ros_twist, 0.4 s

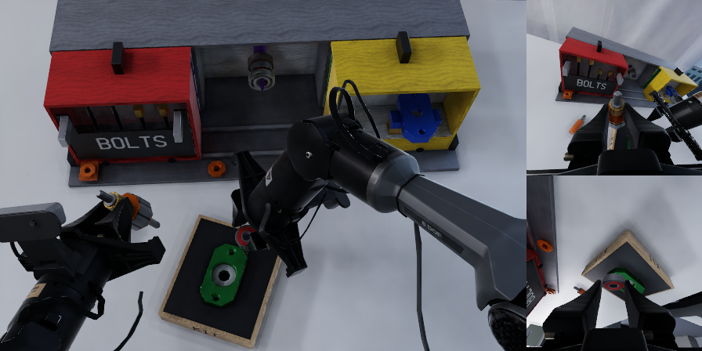R 276 41 79, -6 38 -92, -89 -44 -13, 31. L 260 185 185, 91 -19 -37, -6 -94 34, 20. Camera -9 17 755, 48 0 -88, 1 -100 0

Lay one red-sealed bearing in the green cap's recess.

right_twist: {linear: {x: -0.049, y: 0.035, z: 0.000}, angular: {x: 0.16, y: 0.22, z: -0.13}}
right_gripper: {position: 0.025}
left_twist: {linear: {x: 0.000, y: 0.000, z: 0.000}, angular: {x: 0.00, y: 0.00, z: 0.00}}
left_gripper: {position: 0.008}
